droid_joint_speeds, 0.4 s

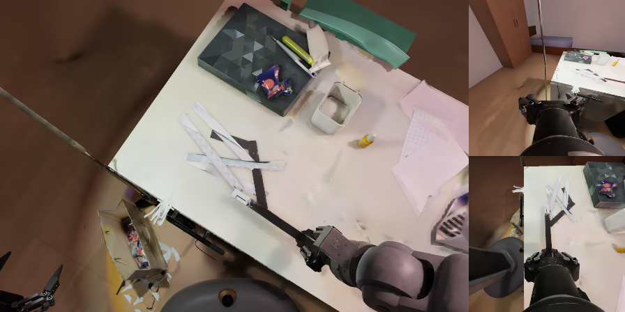R joints 31 30 -114 126 84 -28 20, 314 -180 39, 25 26 -93, 77 -64 2, 20. L joints 130 -70 -73 -135 -28 31 30, 297 343 155, 77 -21 -60, -27 -96 -1, 102. Camera 303 -30 890, 23 -1 -97, -5 -100 0

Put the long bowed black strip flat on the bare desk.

[0.05, -0.12, -0.33, 0.11, -0.37, 0.12, -0.04, 0.83, 0.00, 0.00, 0.00, 0.00, 0.00, 0.00, 0.00, 0.00]
